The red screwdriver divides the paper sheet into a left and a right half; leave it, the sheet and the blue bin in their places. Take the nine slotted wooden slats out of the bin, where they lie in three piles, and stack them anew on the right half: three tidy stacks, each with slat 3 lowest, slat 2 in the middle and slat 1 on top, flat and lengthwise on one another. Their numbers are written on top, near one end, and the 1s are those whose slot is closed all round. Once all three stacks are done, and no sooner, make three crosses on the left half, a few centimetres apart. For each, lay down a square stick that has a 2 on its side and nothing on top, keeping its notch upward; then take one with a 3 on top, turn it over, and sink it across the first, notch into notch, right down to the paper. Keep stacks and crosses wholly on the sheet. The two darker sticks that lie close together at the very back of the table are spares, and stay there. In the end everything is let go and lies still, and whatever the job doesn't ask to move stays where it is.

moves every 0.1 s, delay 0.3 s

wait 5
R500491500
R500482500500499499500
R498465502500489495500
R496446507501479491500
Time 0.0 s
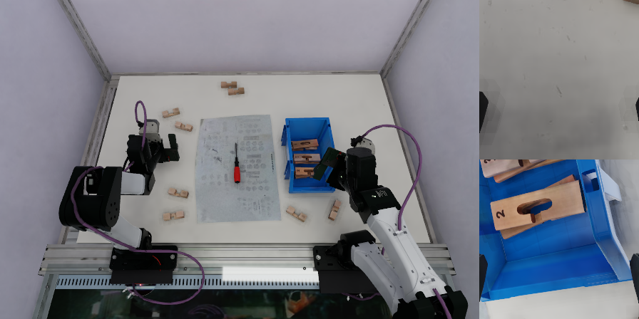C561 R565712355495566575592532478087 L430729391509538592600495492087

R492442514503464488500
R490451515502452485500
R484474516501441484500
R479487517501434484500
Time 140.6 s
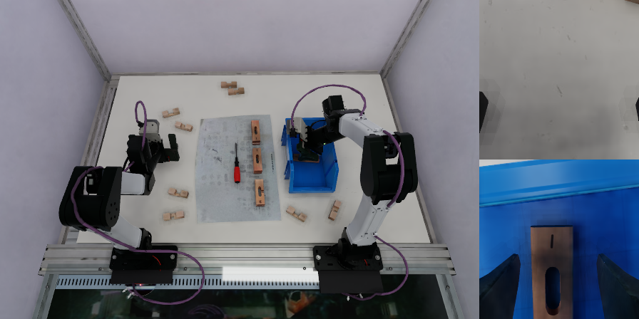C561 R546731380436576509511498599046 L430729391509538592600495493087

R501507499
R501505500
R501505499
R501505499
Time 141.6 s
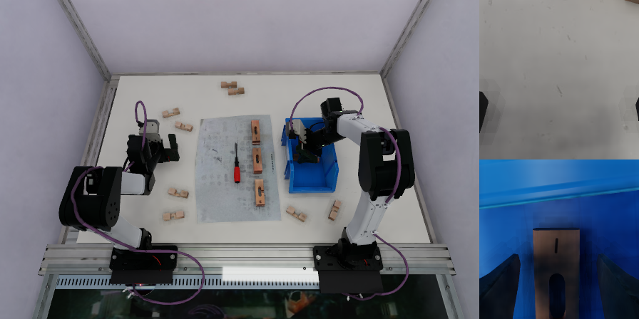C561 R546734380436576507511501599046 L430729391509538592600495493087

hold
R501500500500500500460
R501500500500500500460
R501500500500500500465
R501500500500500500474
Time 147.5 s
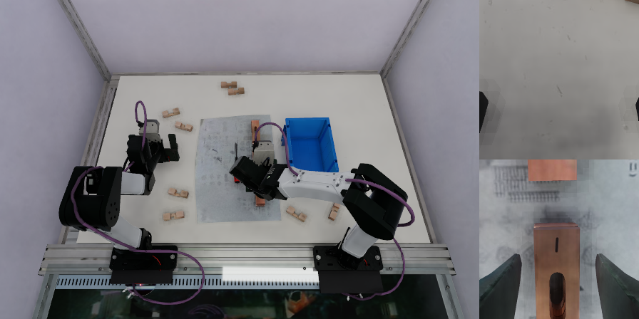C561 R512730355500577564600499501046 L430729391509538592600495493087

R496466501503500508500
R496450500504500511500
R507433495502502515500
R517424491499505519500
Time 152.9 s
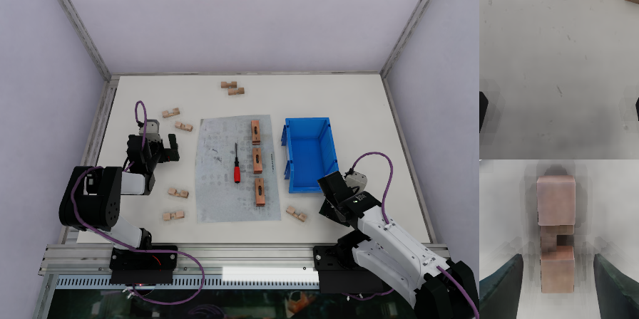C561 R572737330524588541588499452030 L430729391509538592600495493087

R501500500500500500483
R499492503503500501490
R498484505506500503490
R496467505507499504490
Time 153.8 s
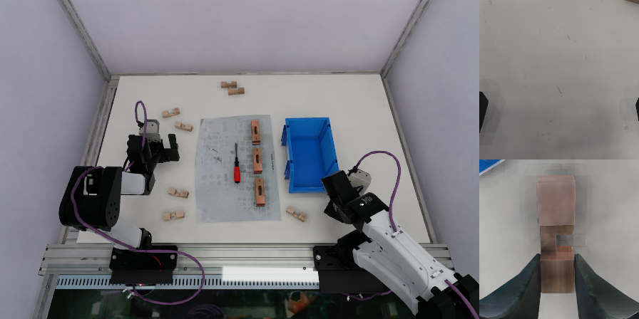C561 R570726332519585549588507453018 L430729391509538592600495493087

R449464476486465500490
R440470483489465501490
R431476494494466502490
R426479503498467504490
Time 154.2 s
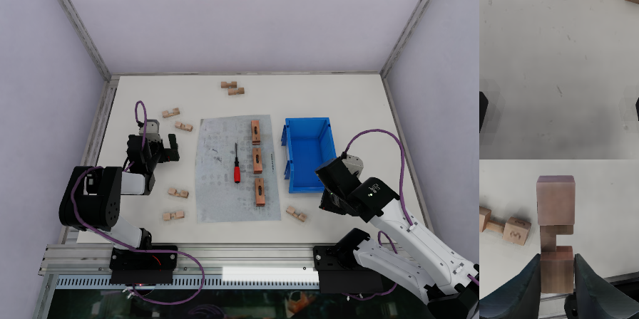C561 R557710328502590544598507481018 L430729391509538592600495493087

R421481511502468507490
R416482517505468509490
R412481520507468511490
R409483522508467511490
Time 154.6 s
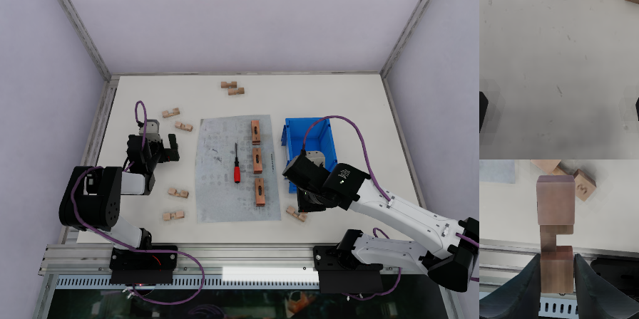C561 R537707326492593535599504514018 L430729391509538592600495493087

R408487522509465511490
R408490522509464511490
R410498521509463510490
R412504520509461509490
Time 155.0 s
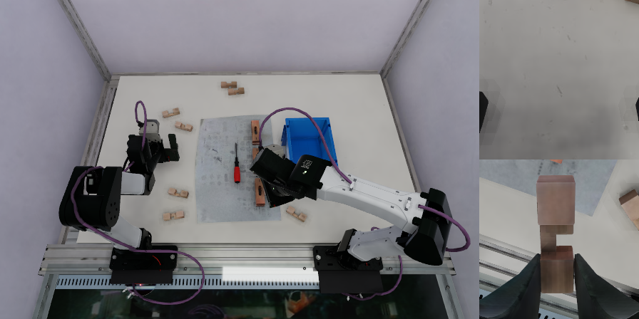C561 R514707331478592533591507541018 L430729391509538592600495493087

R424517517509461506490
R434527514510462504490
R447532511510465503490
R454533509509469504490
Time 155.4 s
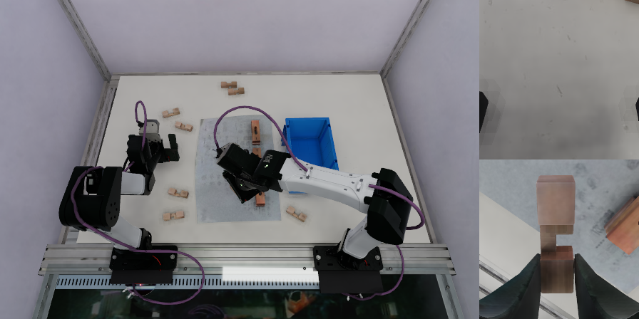C561 R492714336466590527573506568018 L430729391509538592600495493087

R463526508507477505490
R471520507506483506490
R480514504504489506490
R485512502503492506490
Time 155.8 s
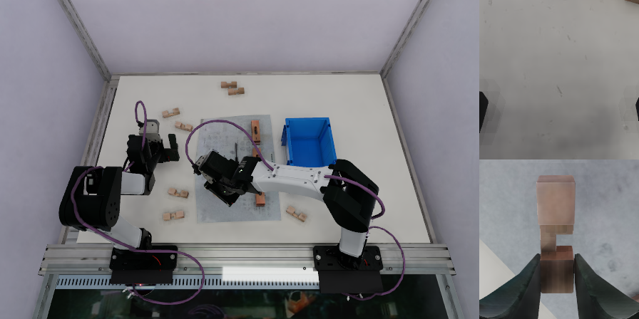C561 R483727338464591522554501584018 L430729391509538592600495493087

R489507500502494505490
R489502500501495504490
R490498500501496504490
R490497499500496504490
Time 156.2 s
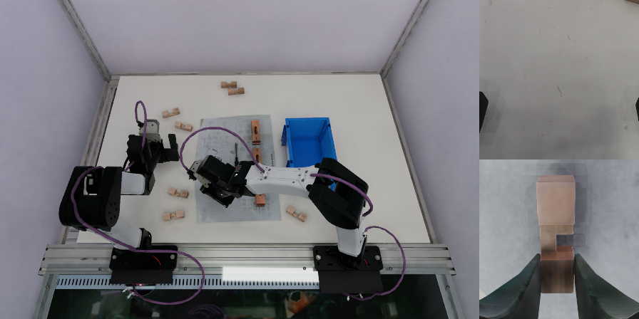C561 R479734339460589523547498588018 L430729391509538592600495493087

R491497499500496503490
R492498499500496503490
R493498499500497502490
R494498499500498502490
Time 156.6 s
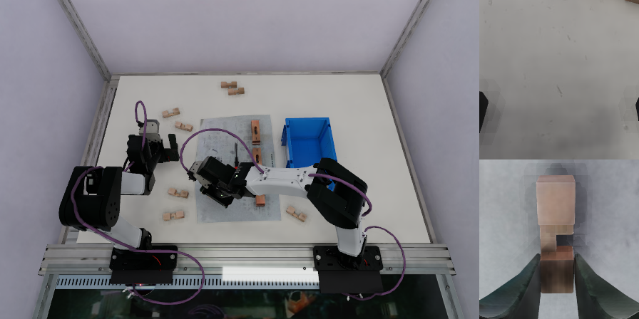C561 R479734340459588523546498589018 L430729391509538592600495493087

R496498500
R497497500
R498497501
R499498501
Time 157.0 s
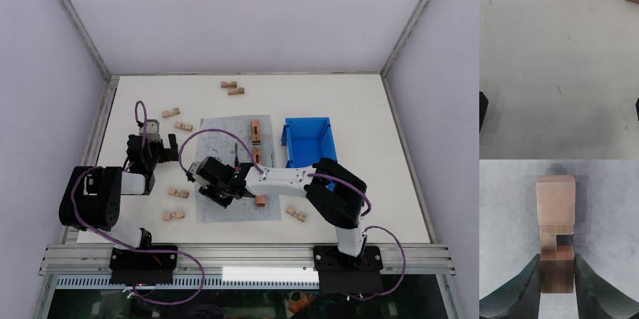C561 R477734339457588521543500590018 L430729391509538592600495493087

R499498501
R499498502
R499498501
R499498501
R499498501
R499498501
R499498501
R499498501
R499500501
R500503501500500499490
R500505500
R500506500
R501505500
R500504500
R501503500499500499534
R501503500499500499534
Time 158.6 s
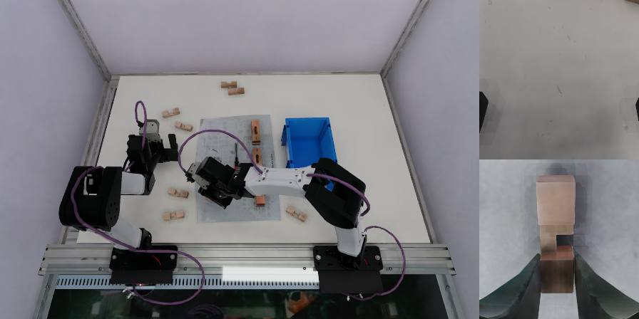C561 R477735339457588521543500590018 L430729391509538592600495493087

R501503500499500499532
R501502499
R499492500501500501500 L505493493498507503494
R498482501502500503500 L509487486495514505494
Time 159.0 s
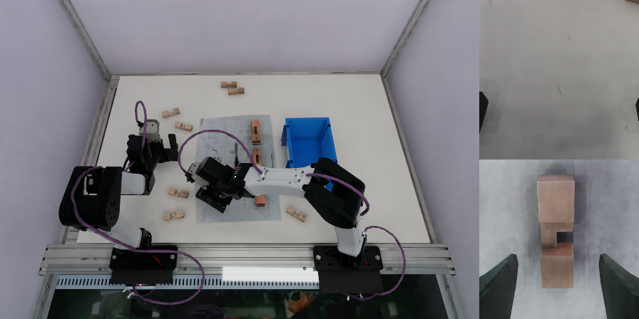C561 R477735339457588521543500590050 L430729391509538592600495493087

R498466501503500505500 L517476474491525509489
R498451501503500507500 L523470467489534512493
R512439495504496515500 L526472458485541515488
R525433490506492522500 L529482448481545517493
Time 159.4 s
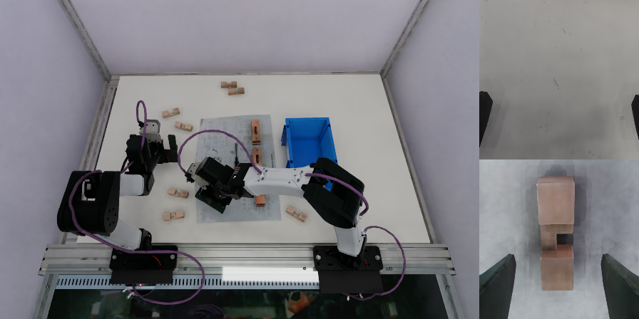C561 R477735339457588521543500590052 L432726388514540591599498485080

R547440482507488527506 L531494438478548519488
R559452481507487529506 L531498431477549519493
R566462490506495525511 L530499428477551519488
R567466496505502521507 L531497426478552518493
